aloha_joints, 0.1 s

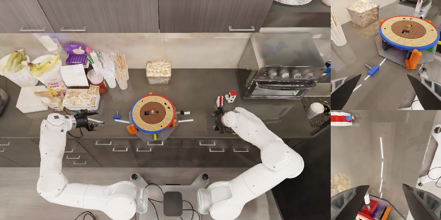R joints -114 52 93 -107 -122 3 -28, 471 -254 133, 40 26 -88, -90 -4 -43, 52. L joints -45 -8 52 -70 -63 10 -69, 467 423 174, 49 -62 -61, -79 -62 0, 77. Camera -111 26 1234, 51 1 -86, 1 -100 -1
[-0.789, -0.133, 0.910, -1.227, -1.096, 0.177, -1.200, 0.99, -1.991, 0.903, 1.622, -1.864, -2.136, 0.044, -0.491, 0.67]

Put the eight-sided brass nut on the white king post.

[-0.789, -0.133, 0.910, -1.227, -1.096, 0.177, -1.200, 1.00, -1.970, 0.850, 1.566, -1.834, -2.101, 0.046, -0.525, 0.66]
